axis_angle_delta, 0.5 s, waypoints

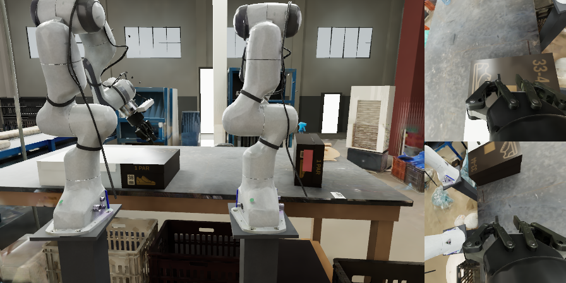R 423 -278 238, -16 56 -82, 93 -20 -32, 44. L 407 145 200, 15 -55 -82, -96 11 -25, 44. Camera -883 -130 437, 98 -2 -19, -2 -100 0

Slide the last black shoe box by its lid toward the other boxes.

right position: -2.4 -21.4 2.7; rotation: -0.31 -0.94 -0.10 7.6; gripper: 4.4
left position: 0.0 0.0 0.0; gripper: 4.4
